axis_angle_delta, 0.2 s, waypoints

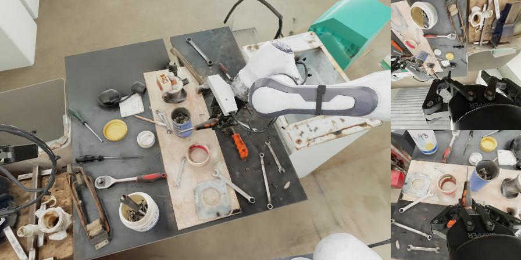R 520 -107 98, -13 48 -87, 97 26 0, 32. L 349 358 382, 47 -1 -88, 0 100 0, 88. Camera 117 8 843, 46 -6 -89, -12 -99 0

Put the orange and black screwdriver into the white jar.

right position: -0.4 0.1 3.8; rotation: -0.73 -0.09 0.68 2.4; gripper: 0.0
